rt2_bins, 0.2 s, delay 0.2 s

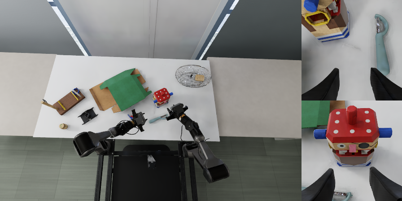R 268 -164 173, 64 41 -65, 52 -85 -2, 46. L 212 26 98, 50 -58 -64, -86 -44 -27, 42. Camera 0 0 1108, 32 -2 -95, 3 -100 3

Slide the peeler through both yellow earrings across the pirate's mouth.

0 128 128 128 128 128 128 141 121 129 120 118 142 124 146
